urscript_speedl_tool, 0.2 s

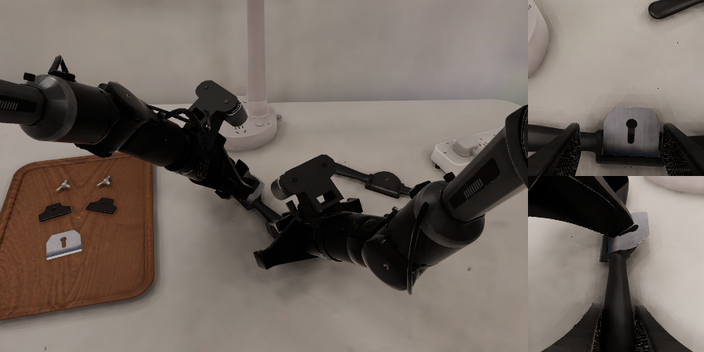R 25 457 443, -51 54 67, 80 0 60, 22. L -38 424 512, 55 70 46, 64 1 -77, 53. Camera 468, 0 64 77, 100 0 0

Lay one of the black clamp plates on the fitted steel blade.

speedl(in_tool([0.000, 0.000, 0.000, 0.00, 0.00, 0.00]), a=5) # right
rq_move(208) # right
speedl(in_tool([-0.069, -0.083, -0.093, -0.03, -0.22, -0.65]), a=5) # left
rq_move(124) # left
